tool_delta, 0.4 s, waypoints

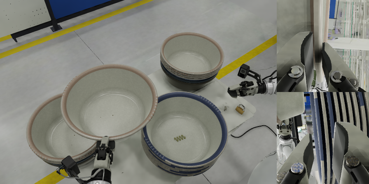R 434 802 647, -99 13 -3, 13 99 1, 20. L -105 654 320, 1 12 99, 0 -99 12, 8. Camera 1043, 0 78 62, 100 0 0

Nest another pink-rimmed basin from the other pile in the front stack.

R605529469498554508499 L391502505501446507492
